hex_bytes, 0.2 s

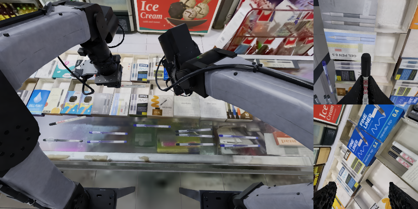R 67 420 328, -1 78 62, 41 57 -71, 67. L -135 446 301, 8 100 1, -1 -1 100, 8. Camera 558, 0 89 45, 100 0 0

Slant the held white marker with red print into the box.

7DA7EA7D88198278B54876FE8877FC7EA806809FD0
